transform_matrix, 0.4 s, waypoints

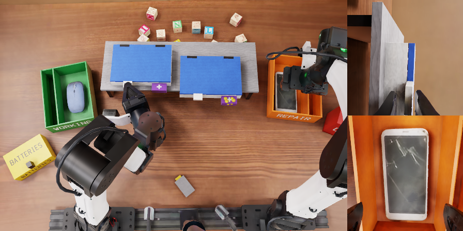R 373 -332 92, 20 3 -98, -14 -99 -6, 77. L 368 166 116, 92 39 -10, 10 2 100, 20. Camera 24 27 902, 31 1 -95, -2 -100 -2
right matrix: 0.969 -0.138 0.203 0.373 -0.147 -0.989 0.028 -0.332 0.197 -0.057 -0.979 0.092; gripper: 0.077
left matrix: -0.389 0.097 0.916 0.368 0.921 0.024 0.389 0.166 0.016 0.995 -0.098 0.116; gripper: 0.020

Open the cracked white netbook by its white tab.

right matrix: 0.970 -0.141 0.199 0.373 -0.149 -0.988 0.026 -0.332 0.193 -0.055 -0.980 0.092
left matrix: -0.388 0.085 0.918 0.369 0.922 0.030 0.387 0.166 0.005 0.996 -0.090 0.119; gripper: 0.015
